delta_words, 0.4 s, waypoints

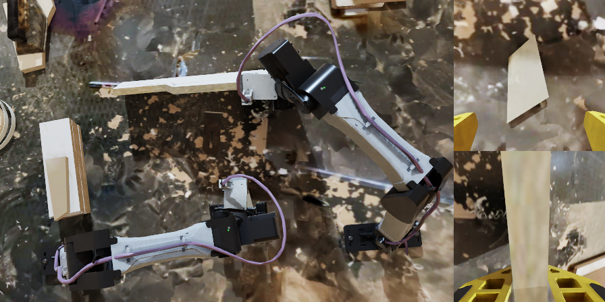R 112 835 329, -17 88 44, -8 -46 89, 17. L 36 979 47, 15 92 36, 98 -18 4, 83. Camera 1073, 0 98 20, 100 0 0

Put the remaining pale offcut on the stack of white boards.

R right 0 close 17 L right 10 down 10 away 2 tipaway 2 ccw 1 tipleft 2 open 1
